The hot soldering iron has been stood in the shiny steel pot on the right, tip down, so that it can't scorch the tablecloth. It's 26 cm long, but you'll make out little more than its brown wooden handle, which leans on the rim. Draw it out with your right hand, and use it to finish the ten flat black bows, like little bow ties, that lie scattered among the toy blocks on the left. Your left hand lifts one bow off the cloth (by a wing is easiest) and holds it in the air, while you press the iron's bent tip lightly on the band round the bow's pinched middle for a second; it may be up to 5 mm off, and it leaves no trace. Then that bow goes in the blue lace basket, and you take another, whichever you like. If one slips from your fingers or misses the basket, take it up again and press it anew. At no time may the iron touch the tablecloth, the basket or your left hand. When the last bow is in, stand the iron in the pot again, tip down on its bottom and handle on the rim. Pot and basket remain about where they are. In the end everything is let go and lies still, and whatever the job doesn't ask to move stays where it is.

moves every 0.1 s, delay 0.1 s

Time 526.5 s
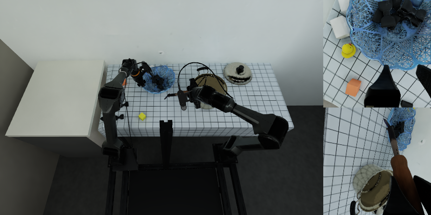C563 R534684365481581556476441577029 L461728411516597518551507414050

L466505474499508499500
L467505474499508499500
L467507474499508499500
L467508473499508499500
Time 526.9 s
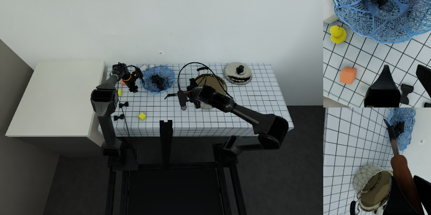C563 R534684365481581556476441577029 L450730402518597513543504410050

L467509474499507499500
L467509474499507499500
L467509474499507499500
L469509475499507499500
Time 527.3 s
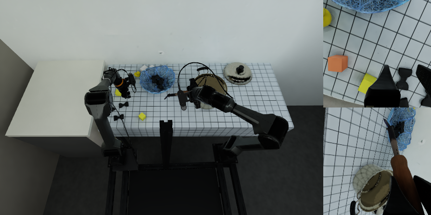C563 R534684365481581556476441577029 L441733394520598509536501407050

L478506482500505499500
L483505485500504499500
L485504487501503499500
L486503487501503499500
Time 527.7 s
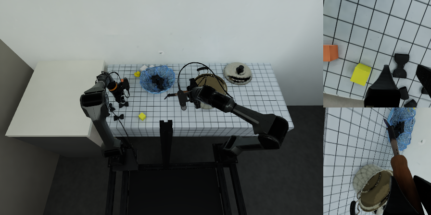C563 R534684365481581556476441577029 L434736388521598506530499405050

L486503488500503499500
L489502491
L493501493
L494502493500501499500
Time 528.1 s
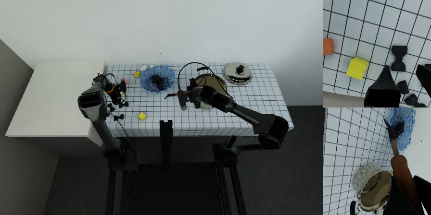C563 R534684365481581556476441577029 L429737385521598505527499404050

L494502492
L493502492500501500500
L493502492
L494501494
